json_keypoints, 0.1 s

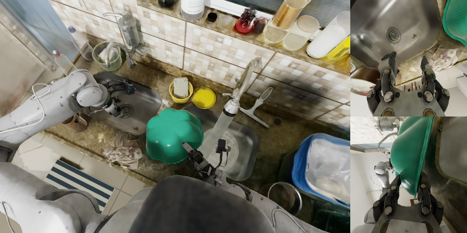R 325 65 130, 45 88 -14, -6 -13 -99, 41. L 360 395 104, 15 -9 -98, -53 -85 0, 58. Camera 175 41 872, 32 14 -94, 41 -91 0
{"right": {"points": [271.9, -41.4, 146.8, 327.2, 68.6, 159.6, 323.3, 60.8, 99.5]}, "left": {"points": [342.8, 406.3, 222.5, 339.7, 361.9, 104.4, 381.1, 428.3, 104.2]}}

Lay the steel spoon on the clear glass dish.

{"right": {"points": [273.2, -37.5, 121.2, 329.8, 74.4, 137.1, 322.7, 60.7, 58.9]}, "left": {"points": [343.0, 406.4, 222.5, 339.6, 361.8, 104.4, 381.3, 428.6, 104.2]}}
